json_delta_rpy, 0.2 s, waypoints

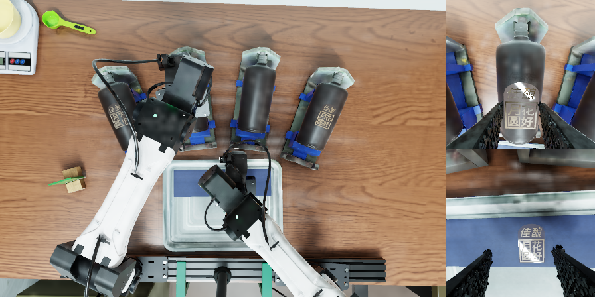R 247 -18 51, 24 8 -97, 4 -100 -7, 58. L 452 93 176, 41 5 -91, 15 -99 1, 35. Camera 301 6 851, 4 0 -100, 3 -100 0

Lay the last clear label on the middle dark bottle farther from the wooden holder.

{"right": {"position": {"x": 0.9, "y": -1.3, "z": -1.6}, "rotation": {"roll": -0.5, "pitch": -0.1, "yaw": -0.1}, "grip": 0.66}, "left": {"position": {"x": 0.3, "y": -0.1, "z": 0.1}, "rotation": {"roll": 0.0, "pitch": -0.1, "yaw": 0.0}, "grip": 0.36}}
